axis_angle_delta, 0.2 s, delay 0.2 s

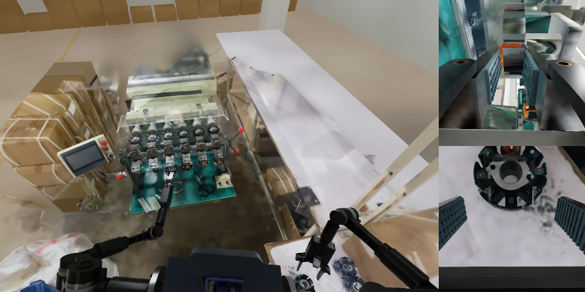R 191 -400 155, -40 15 -91, 34 94 1, 84. L 666 340 192, 100 1 0, 0 0 100, 21. Camera -83 11 1297, 68 4 -73, 7 -100 1

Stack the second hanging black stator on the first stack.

right position: 2.4 0.6 0.2; rotation: -0.18 -0.27 -0.95 1.6; gripper: 8.4
left position: 0.0 0.0 0.0; rotation: -0.06 -0.99 -0.10 0.1; gripper: 0.0
